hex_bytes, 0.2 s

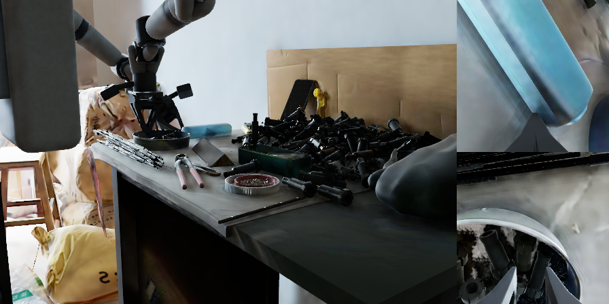R -204 165 1099, 0 100 1, -40 0 92, 20. L -129 191 1216, 67 58 -47, -9 -57 -82, 0. Camera 210, 0 20 98, 100 0 0

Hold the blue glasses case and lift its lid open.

7CC81F6A97F87EE7F4BC2800800800800800800FFF
